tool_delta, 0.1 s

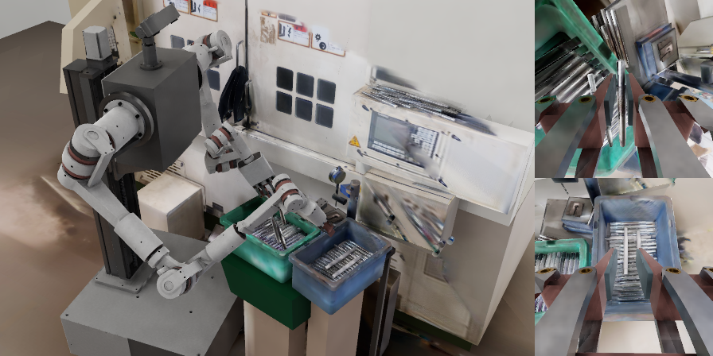R 174 1110 1354, 44 81 39, 67 0 -74, 22. L 32 1165 1572, 47 88 7, 87 -47 11, 11. Camera 1333, 0 56 83, 100 0 0

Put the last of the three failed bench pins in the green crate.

R498501502500500500501 L486467504495499503489
